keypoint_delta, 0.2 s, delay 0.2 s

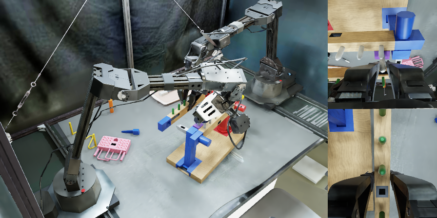R 86 605 821, -15 97 -17, -75 0 66, 20. L 111 561 692, -35 88 31, -67 -1 -74, 9. Camera 755, 0 60 80, 100 0 0

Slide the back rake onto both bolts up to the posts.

R507494496482498509512498482 L500500500506500507494500493
